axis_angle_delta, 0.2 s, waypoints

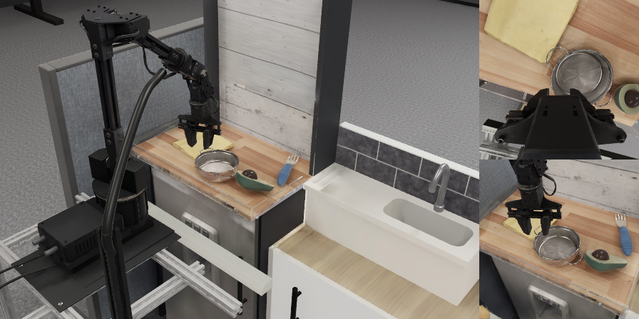R 244 46 75, 0 -1 -100, 36 -93 1, 27. Camera -454 -722 657, 63 58 -52, 68 -73 0

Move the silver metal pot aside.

position: -0.2 0.7 -1.2; rotation: 0.08 -0.10 0.99 5.9; gripper: 2.6
